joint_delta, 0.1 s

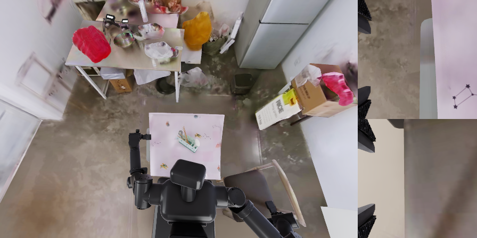R joints 88 -43 -35 -94 -26 30 37, -192 -605 509, -22 7 -97, 13 -99 -10, 82. L joints -26 26 -179 56 103 -6 -64, 453 465 528, 24 20 -95, -96 -6 -26, 82. Camera 30 36 1889, 43 3 -90, 4 -100 -1

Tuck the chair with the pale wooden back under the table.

R433493571576510468499500
